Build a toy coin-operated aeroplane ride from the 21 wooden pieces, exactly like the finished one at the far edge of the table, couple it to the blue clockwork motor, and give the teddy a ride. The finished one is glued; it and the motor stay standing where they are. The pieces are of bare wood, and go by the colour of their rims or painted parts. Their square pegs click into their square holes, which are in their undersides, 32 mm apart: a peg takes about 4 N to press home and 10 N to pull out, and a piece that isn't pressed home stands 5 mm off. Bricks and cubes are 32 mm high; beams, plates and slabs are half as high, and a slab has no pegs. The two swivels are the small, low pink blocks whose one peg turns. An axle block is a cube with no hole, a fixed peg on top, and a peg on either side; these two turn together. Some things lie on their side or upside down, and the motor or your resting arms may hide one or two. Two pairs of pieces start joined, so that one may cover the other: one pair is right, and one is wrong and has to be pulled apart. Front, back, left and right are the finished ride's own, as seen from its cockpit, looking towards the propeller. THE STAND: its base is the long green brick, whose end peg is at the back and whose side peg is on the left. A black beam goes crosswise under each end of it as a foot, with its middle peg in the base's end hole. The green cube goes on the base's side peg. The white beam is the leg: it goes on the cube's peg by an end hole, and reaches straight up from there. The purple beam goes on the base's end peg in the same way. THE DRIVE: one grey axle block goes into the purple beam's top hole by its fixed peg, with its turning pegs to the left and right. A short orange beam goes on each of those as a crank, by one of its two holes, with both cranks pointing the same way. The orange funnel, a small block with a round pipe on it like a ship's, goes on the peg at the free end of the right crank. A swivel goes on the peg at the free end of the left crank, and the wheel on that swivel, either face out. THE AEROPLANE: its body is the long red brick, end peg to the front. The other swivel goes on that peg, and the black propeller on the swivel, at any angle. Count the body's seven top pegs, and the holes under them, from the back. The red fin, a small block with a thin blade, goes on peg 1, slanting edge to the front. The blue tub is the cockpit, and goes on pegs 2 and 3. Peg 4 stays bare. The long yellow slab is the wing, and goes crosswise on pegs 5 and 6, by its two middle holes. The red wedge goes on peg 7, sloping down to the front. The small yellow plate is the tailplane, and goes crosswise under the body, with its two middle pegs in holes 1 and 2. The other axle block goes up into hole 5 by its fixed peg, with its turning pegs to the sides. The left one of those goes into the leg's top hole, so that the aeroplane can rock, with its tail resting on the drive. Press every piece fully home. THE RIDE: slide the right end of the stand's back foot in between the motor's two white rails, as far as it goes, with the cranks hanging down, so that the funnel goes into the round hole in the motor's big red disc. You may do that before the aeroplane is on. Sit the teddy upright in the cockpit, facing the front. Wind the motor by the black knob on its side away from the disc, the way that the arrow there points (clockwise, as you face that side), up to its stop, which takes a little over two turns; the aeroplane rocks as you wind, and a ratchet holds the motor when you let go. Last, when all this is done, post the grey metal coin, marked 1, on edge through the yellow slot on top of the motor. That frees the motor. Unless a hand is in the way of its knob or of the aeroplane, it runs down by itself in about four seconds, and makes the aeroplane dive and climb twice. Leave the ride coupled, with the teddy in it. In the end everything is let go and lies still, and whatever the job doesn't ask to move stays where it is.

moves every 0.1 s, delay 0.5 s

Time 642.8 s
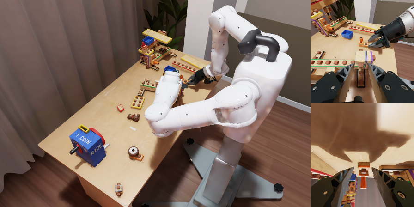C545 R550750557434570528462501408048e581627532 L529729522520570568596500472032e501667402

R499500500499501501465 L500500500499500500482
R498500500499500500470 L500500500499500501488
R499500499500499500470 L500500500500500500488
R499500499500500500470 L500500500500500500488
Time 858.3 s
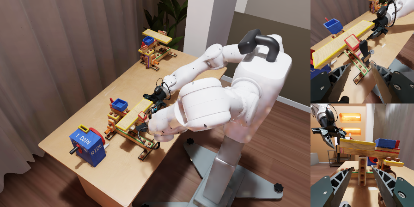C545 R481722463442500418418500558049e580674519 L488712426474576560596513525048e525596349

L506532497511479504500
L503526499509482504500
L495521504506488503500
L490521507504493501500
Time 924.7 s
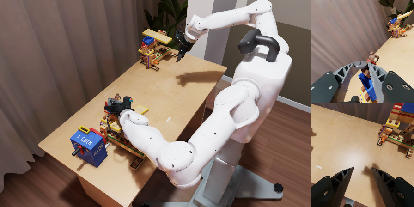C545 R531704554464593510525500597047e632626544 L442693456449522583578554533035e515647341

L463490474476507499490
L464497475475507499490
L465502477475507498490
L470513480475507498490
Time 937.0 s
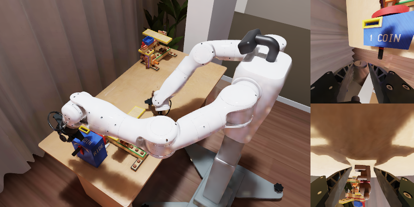C545 R497752515488569572402501483058e553647488 L396697403451586514574550455035e500641362

R499480495481507506491e513475547
R499481499475509507491e522478560
R500480504472511508494
R501480505472511508500
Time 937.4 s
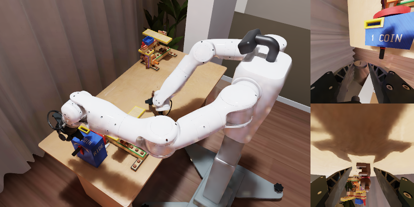C545 R498750513488568572401501483058e552645487 L396696403450586514574550455035e500641362

R500480507472511508500
R500481508472511508500
R500482509473511508500
R501482510473511507500
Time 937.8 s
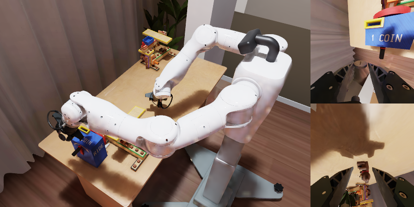C545 R498742507488586550401489494050e558635505 L396696403450585514574550455035e500641362

R502486512472510507500
R501487515473511508500
R502494520473512508500
R502499520473511507500e533529516
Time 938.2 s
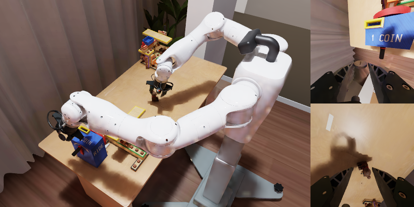C545 R498735508483597514403480515050e573632525 L396696403450585514574550455035e500641362

R504507521473512506500
R504511517472512507500
R504514515474510506500
R504516514476510505500
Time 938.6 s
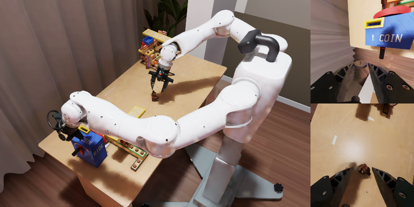C545 R498729511472594479408481535050e588637536 L396696403450585514574550455035e500641362

R502514510481508504500
R503512507485506503500
R501506502492503502500
R500504501
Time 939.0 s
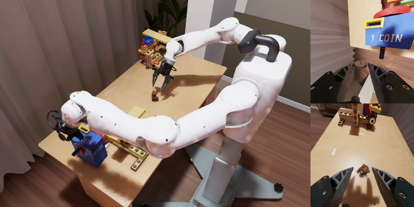C545 R499730517457575450417489554050e597649540 L396696403450585514574550455035e500641362

hold
hold
hold
hold
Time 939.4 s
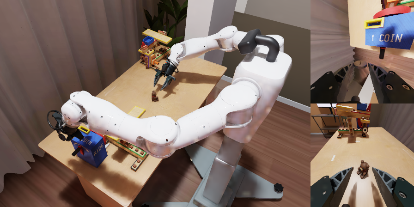C545 R500734521448558437423500564050e599658538 L396696403450585514574550455035e500641362

R495509497500504500500
R491518496500508500500
R491519490500505499500
R491515487
R491510490
R494508492
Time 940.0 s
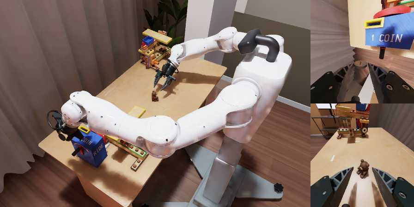C545 R499735521446557438424500565050e598660537 L396696403450585514574551455035e500641362

R497505496
R498503498
R499501501500500500460
R500501500500500500460
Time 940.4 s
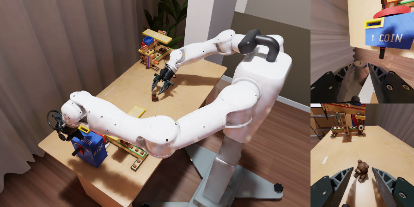C545 R495740518443557441428500569050e596662536 L396696403450585514574551455035e500641362

R501501500500500500464
R501501500500500500473
R500501500500500500473
R500501500500500500473
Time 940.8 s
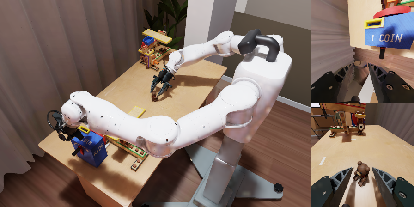C545 R494742516443557441428500569050e595664534 L396696403450585514574551455035e500641362

hold
hold
hold
hold
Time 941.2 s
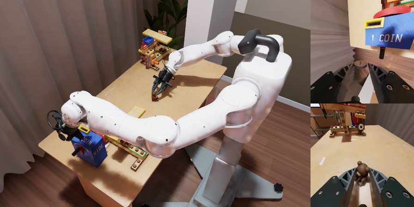C545 R494742516443557441428500569028e595663535 L396696403450585514574551455035e500641362

R500488500
R500476500
R489462490500504500490
R479456480500508500490
R470452464499509500490
R465454458500511499490
R463456453500511499490
R463456450499510500490e482501492
R463457450499511500490e477506487
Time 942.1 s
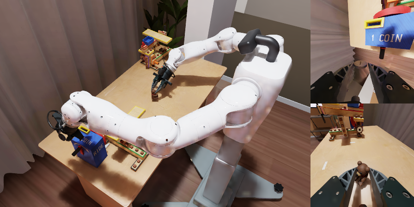C545 R492734514442559444432502573028e597659537 L396696403450585514574551455035e500641362

R463458449499511499490
R464459447499510499490
R462457448499511499490
R462456448499511499490
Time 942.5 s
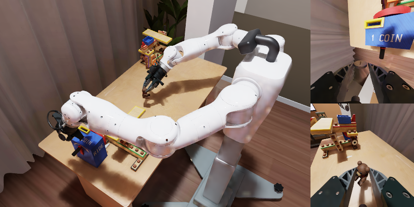C545 R478719499435561456446503584028e595655537 L396696403450585514574551455035e500641362

R462457448499511499490
R462459449499511499490
R463460448499511499490
R468470454499508500490
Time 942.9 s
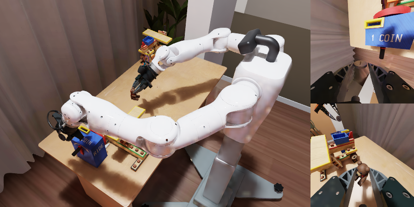C545 R463704482430564468463505593028e583657530 L396696403450585514574551455035e500641362

R474479459499505500490
R480493472500503500490
R485499477
R492501487
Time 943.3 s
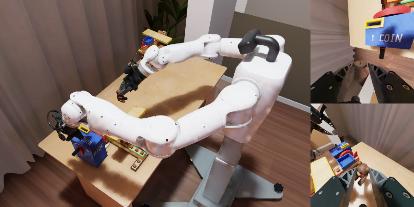C545 R448690465427566482481507598028e566655514 L396696403450585514574551455035e500641362

R497500496e498493497
R499497500e499493501
R499497501
R499497501
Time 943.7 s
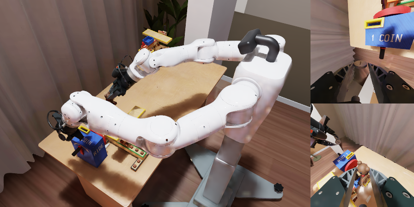C545 R439685451426566486488508599028e556651498 L396696403450585514574551455035e500641362

R499497500
R500498500
hold
hold
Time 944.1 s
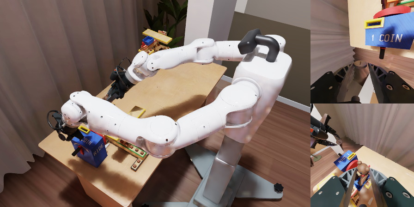C545 R438685449426566486488507599028e555650495 L396696403450585514574551455035e500641362

hold
hold
R498505497
R497510493501500499490
R499515493
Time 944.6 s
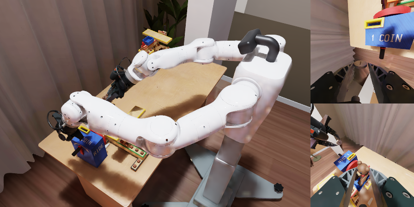C545 R438685449426566486488507599028e555650496 L396696403450585514574551455035e500641362

R501516495
R502517498
R502517499
R502516499
R502514499
R501510500
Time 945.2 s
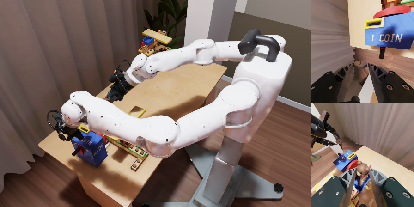C545 R437688447426566487488506599028e554650493 L396696403450585514574551455035e500641362

R501508500e500498501
R501505500
R500501502
hold
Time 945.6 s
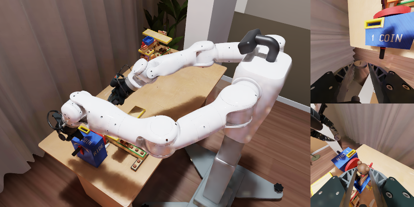C545 R437694446426566487488506599028e555653493 L396696403450585514574551455035e500641362

hold
hold
hold
R500501500500500500522
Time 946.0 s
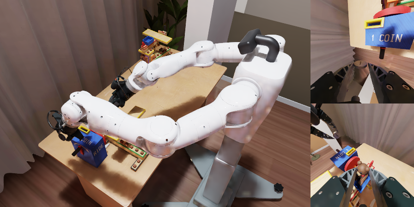C545 R438696446427567487488507599028e555653493 L396696403450585514574551455035e500641362

R500501500500500500522
R500501500500500500518
hold
hold
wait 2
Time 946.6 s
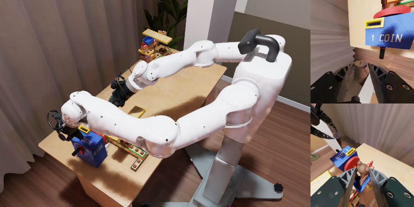C545 R438696446427567487488506599038e555652493 L396696403450585514574551455035e500641362

R508492501 L508503511500501496490
R516483503 L516505522499502492490
R531476508 L523507536499503488490
R541473514 L526508541499503486490
R550475520 L523508537499502488490
R555478524 L519506530499502490490
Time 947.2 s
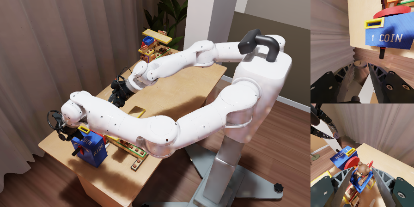C545 R438696446427567487488506599048e556653495 L396696403451586514574550455035e500641363

R549483523 L515505522499502492490
R541486520 L512504518499501494490
R530489515 L507503509500501497490
R523491511 L503501503
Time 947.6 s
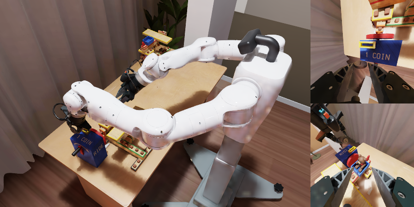C545 R451687450427567487488506599048e561654507 L406699417467593514580536452035e497640370

R513495506e508494511
R505497502e503494505
R500498501
hold
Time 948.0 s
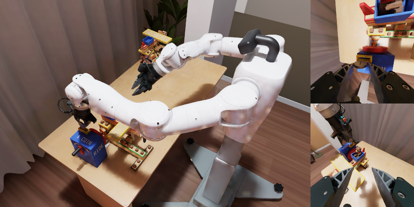C545 R470681458427567487488507599048e571656521 L411701425476596513582527450035e495640377

hold
hold
hold
L499506499
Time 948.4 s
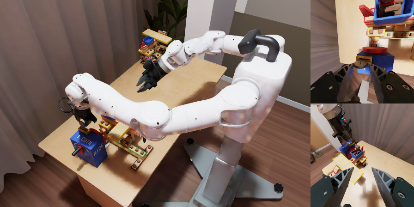C545 R474679460426567487488507599048e575655525 L411701425477596514582527450035e495640377

L498511498
L499511498
L500508500
L500507501
L500507500
L500506500
L500506500
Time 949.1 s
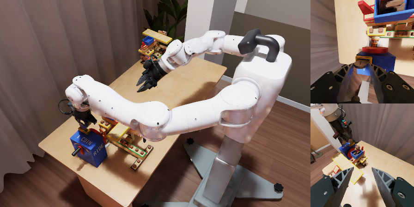C545 R474679460426566487488506599048e575655525 L411703425477596514582527449035e495641377

L500505500
L500504500e500495501
L499502500499499500515e499495501
L499499499499499501515
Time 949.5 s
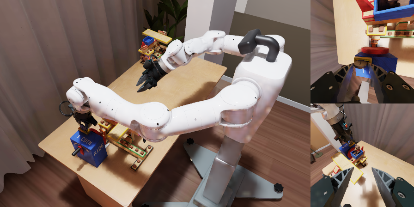C545 R474679460426566487488506599048e575655525 L411706425477596514582527449035e495642377

L499498500500500501513
hold
hold
hold
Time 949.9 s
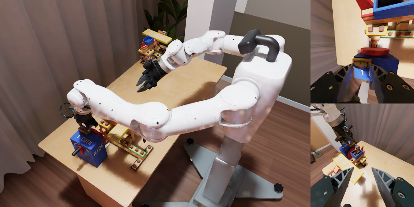C545 R474679460426566487488506599048e575655525 L412708425477596514582527450035e495642378

hold
L501489500
L502479499
L503463499
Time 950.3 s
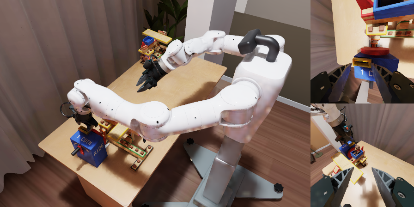C545 R474679460426567487488506599048e575655525 L411708425477596513582527450048e495641377

L504454498
L502453499
L501457499
L501466500e501480501
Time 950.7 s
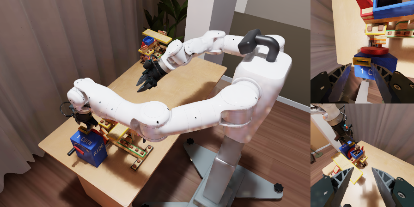C545 R474679460426567487488506599048e575655525 L412706425477596513582527450048e495640377

L500473501e501481502
L499486498
L500495499
hold
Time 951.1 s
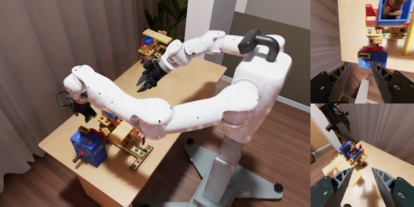C545 R474679460426567487488506599048e575655525 L413689423477596513582527450048e496634375

hold
hold
hold
hold
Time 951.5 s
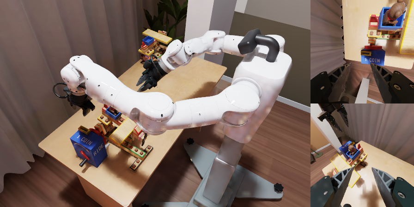C545 R474679460426567487488506599048e575655525 L413680423476596514582528450048e496629375

hold
hold
hold
hold
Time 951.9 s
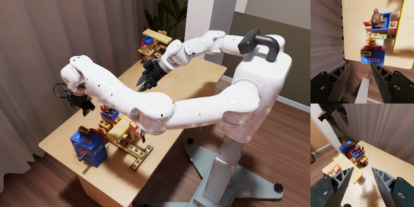C545 R474679460426567487488506599048e575655525 L413680423476596514582528450048e496629375

hold
hold
hold
hold
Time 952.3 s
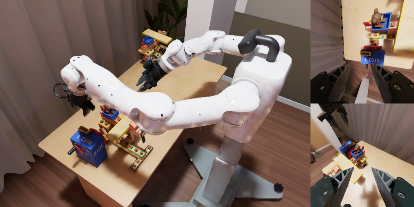C545 R474679460426567487488506599048e575655525 L413680423476596514582527450048e496629375

hold
hold
hold
hold
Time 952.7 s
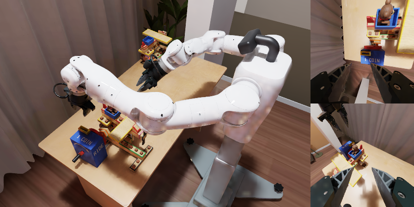C545 R474679460426567487488506599048e575655525 L414680423476596514582527450048e496629375

hold
hold
hold
hold
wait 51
done
